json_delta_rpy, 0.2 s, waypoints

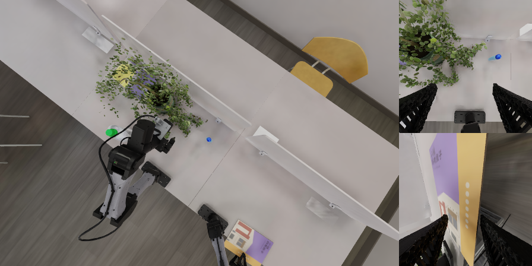R -78 -508 14, 76 -4 -64, -65 -3 -76, 58. L 272 277 315, 46 0 -89, 2 -100 1, 94. Camera 329 123 957, 6 4 -100, 60 -80 0

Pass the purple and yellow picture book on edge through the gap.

{"right": {"position": {"x": -0.4, "y": -9.1, "z": -6.1}, "rotation": {"roll": -1.2, "pitch": 1.7, "yaw": -1.0}, "grip": 0.61}, "left": {"position": {"x": -0.1, "y": 0.0, "z": 0.3}}}
